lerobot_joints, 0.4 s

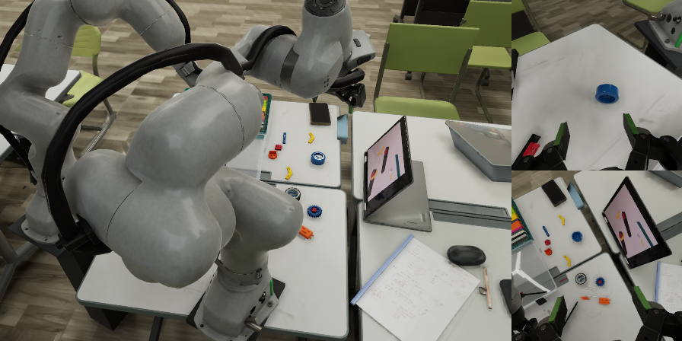R joints -3 -63 -8 -161 -3 126 -6, 345 -363 393, 47 1 -88, 0 -100 -1, 87. L joints 1 38 -48 -122 -5 105 142, 177 -44 87, -79 14 -60, 17 99 2, 76. Camera -476 -591 962, 64 34 -69, 48 -88 0
{"right_j1.pos": -3.3, "right_j2.pos": -63.3, "right_j3.pos": -8.3, "right_j4.pos": -160.9, "right_j5.pos": -3.1, "right_j6.pos": 125.7, "right_j7.pos": -6.1, "right_grip.pos": 100, "left_j1.pos": 1.0, "left_j2.pos": 37.9, "left_j3.pos": -47.8, "left_j4.pos": -122.0, "left_j5.pos": -5.0, "left_j6.pos": 104.8, "left_j7.pos": 142.0, "left_grip.pos": 86}

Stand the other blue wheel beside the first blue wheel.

{"right_j1.pos": -3.3, "right_j2.pos": -63.3, "right_j3.pos": -8.3, "right_j4.pos": -160.9, "right_j5.pos": -3.1, "right_j6.pos": 125.7, "right_j7.pos": -6.1, "right_grip.pos": 100, "left_j1.pos": 0.6, "left_j2.pos": 40.9, "left_j3.pos": -45.5, "left_j4.pos": -114.6, "left_j5.pos": -7.0, "left_j6.pos": 105.0, "left_j7.pos": 137.3, "left_grip.pos": 86}
